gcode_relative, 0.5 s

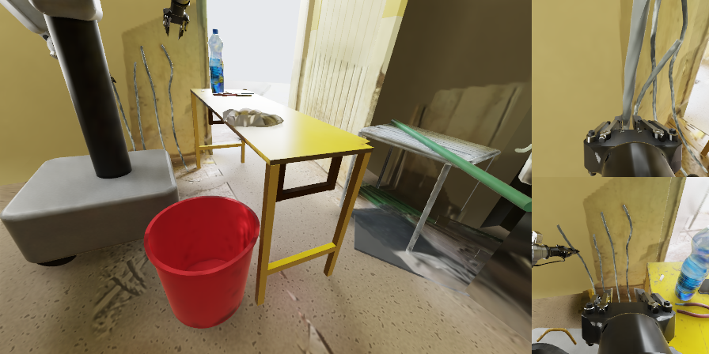R 301 140 252, -10 77 -63, 99 7 -7, 41. L -1 573 20, 47 70 -54, 79 -60 -9, 17. Camera 176 -1029 199, 42 78 -47, 90 -43 7

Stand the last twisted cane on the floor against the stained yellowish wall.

T1 G91 G1 X3.1 Y-11.5 Z-1.1 A0.0 B0.0 C-1.5 S41.3
T2 G91 G1 X-11.5 Y19.5 Z-26.9 A1.0 B-0.4 C6.0 S0.0
